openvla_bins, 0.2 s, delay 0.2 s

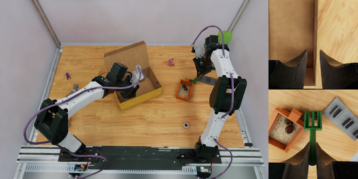R 375 -82 1021, -6 25 97, 95 -28 13, 13. L -3 22 938, 67 13 73, 41 76 -50, 23. Camera 956, -1 -50 -87

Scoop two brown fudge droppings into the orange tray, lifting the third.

132 131 126 128 127 126 0 128 128 128 128 128 128 69
